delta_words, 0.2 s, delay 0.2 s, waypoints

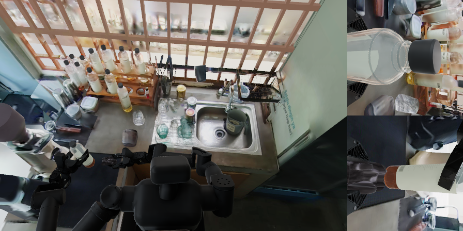R -394 1233 459, -93 37 1, 1 0 100, 44. L -541 1120 486, 15 42 89, 99 0 -17, 66. Camera 1292, 0 84 55, 100 0 0

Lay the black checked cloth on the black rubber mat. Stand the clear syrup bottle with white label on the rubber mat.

R right 1 down 2 tipright 1 open 35 L left 2 down 1 near 1 tipaway 0 open 36
